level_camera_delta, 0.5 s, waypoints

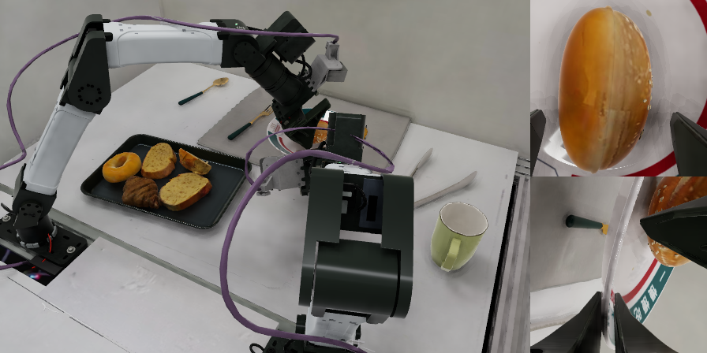R 120 556 680, -20 52 83, -12 -85 51, 6. L 83 542 760, 64 75 15, 23 0 -97, 72. Camera 709, 0 66 75, 100 0 0

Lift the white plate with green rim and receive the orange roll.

R500499500500501500494 L440420480502500496501
